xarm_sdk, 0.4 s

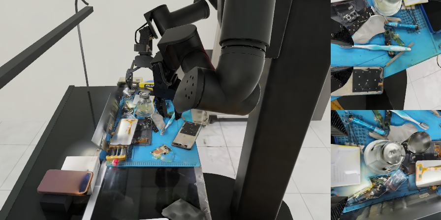R 298 -193 52, 3 43 -90, 100 -4 2, 100. L 164 17 85, -8 -26 -96, -96 28 0, 38. Camera 117 812 611, 7 -84 -54, -100 -9 0
right.set_servo_cartesian([297.8, -192.5, 52.4, 178.8, -25.3, 88.4])
right.set_gripper_position(809)
left.set_servo_cartesian([163.9, 16.6, 85.0, 179.8, -16.1, -106.5])
left.set_gripper_position(305)

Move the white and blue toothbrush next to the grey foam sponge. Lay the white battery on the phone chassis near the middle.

right.set_servo_cartesian([297.2, -179.9, 29.4, 179.0, -25.6, 88.3])
right.set_gripper_position(805)
left.set_servo_cartesian([153.6, -86.2, 64.5, 179.6, -19.7, -107.6])
left.set_gripper_position(265)
